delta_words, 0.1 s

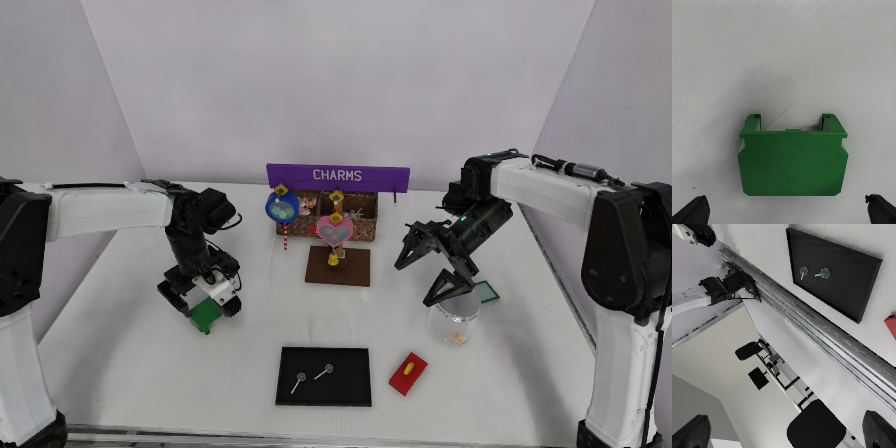R 145 494 413, -74 48 -48, 61 77 -16, 89. L -248 626 476, 0 100 1, -65 1 -76, 92. Camera 691, 1 67 75, 100 -2 0

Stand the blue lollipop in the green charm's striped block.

R right 0 tipaway 0 L left 3 down 12 near 1 tipaway 0 open 1
